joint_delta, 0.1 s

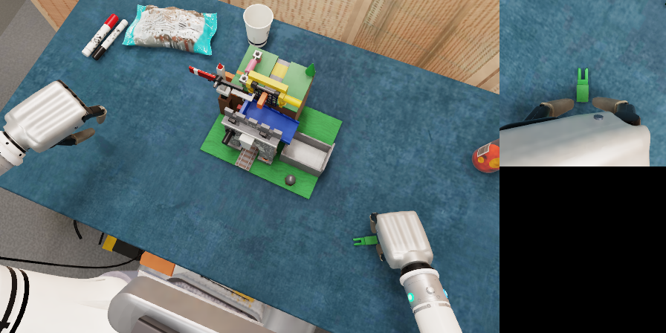R joints 39 -85 -28 -87 -67 79 -22, 298 -275 41, -5 8 -100, 87 49 -1, 24, tips -4 74 125, -2 122 131, -9 86 77, -27 86 72, -46 90 69. L joints -15 -63 19 -99 100 95 28, 259 327 185, 34 -16 -92, 84 -39 38, 16, tips -1 76 133, 0 117 139, 10 86 85, 28 87 81, 46 93 78. Camera 132 -46 767, 28 11 -95, 39 -92 0

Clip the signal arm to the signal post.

R490475502534503495506507t500500500i500499500m500500500 L500500500500500500500507t500501500i500499500l500500500
